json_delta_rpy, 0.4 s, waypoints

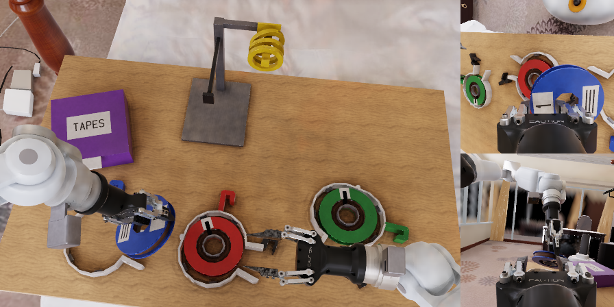R 350 -34 293, -5 100 0, 99 5 10, 54. L 391 140 250, 12 -48 -87, -18 85 -49, 43. Camera 151 -32 1072, 44 7 -90, 17 -99 0

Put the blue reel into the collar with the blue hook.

{"right": {"position": {"x": -0.1, "y": 0.0, "z": -0.1}, "rotation": {"roll": -0.1, "pitch": 0.0, "yaw": 0.0}, "grip": 0.54}, "left": {"position": {"x": -19.1, "y": 75.5, "z": -64.2}, "rotation": {"roll": 24.2, "pitch": -6.7, "yaw": -12.3}, "grip": 0.00}}
